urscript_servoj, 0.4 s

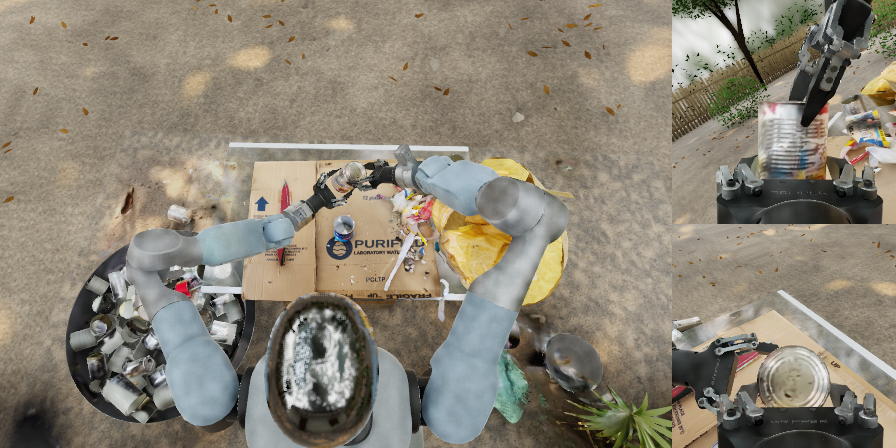R joints 60 68 -130 81 122 10 -28, 645 -51 652, 39 69 -61, 82 -56 -10, 75. L joints -20 -54 86 -85 -55 -17 -22, 657 -25 612, 72 -67 -17, -66 -60 -45, 74. Camera -26 -28 1692, 43 3 -90, 2 -100 -2
servoj([1.0434, 1.1843, -2.2765, 1.4090, 2.1319, 0.1714, -0.4945]) # right
rq_move(70) # right
servoj([-0.3405, -0.9451, 1.4955, -1.4883, -0.9553, -0.2962, -0.3767]) # left
rq_move(72) # left

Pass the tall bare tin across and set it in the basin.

servoj([1.0591, 1.1759, -2.2798, 1.4212, 2.1291, 0.1693, -0.4958]) # right
rq_move(15) # right
rq_move(95) # left
